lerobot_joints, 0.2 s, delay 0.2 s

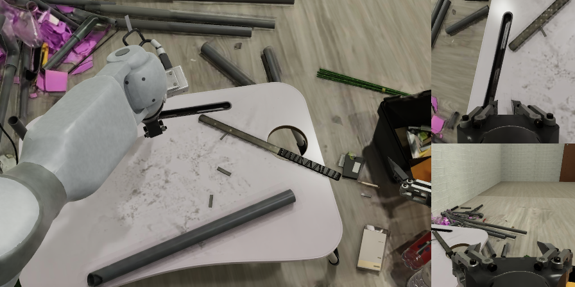R joints -67 81 59 107 0 -25 -43, 540 -347 129, 93 24 -26, 25 -97 1, 97. L joints 154 78 -93 -43 -43 36 40, 723 100 30, 32 -3 -95, -92 -24 -30, 22. Camera 138 68 981, 48 -8 -87, -16 -99 0
{"right_j1.pos": -67.1, "right_j2.pos": 80.5, "right_j3.pos": 58.8, "right_j4.pos": 106.8, "right_j5.pos": 0.3, "right_j6.pos": -25.1, "right_j7.pos": -43.2, "right_grip.pos": 100, "left_j1.pos": 153.9, "left_j2.pos": 78.3, "left_j3.pos": -92.9, "left_j4.pos": -42.7, "left_j5.pos": -43.0, "left_j6.pos": 36.4, "left_j7.pos": 40.5, "left_grip.pos": 23}

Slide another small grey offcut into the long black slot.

{"right_j1.pos": -67.1, "right_j2.pos": 80.5, "right_j3.pos": 58.8, "right_j4.pos": 106.8, "right_j5.pos": 0.3, "right_j6.pos": -25.1, "right_j7.pos": -43.2, "right_grip.pos": 100, "left_j1.pos": 144.4, "left_j2.pos": 75.8, "left_j3.pos": -81.3, "left_j4.pos": -65.3, "left_j5.pos": -101.0, "left_j6.pos": 41.4, "left_j7.pos": 3.3, "left_grip.pos": 39}
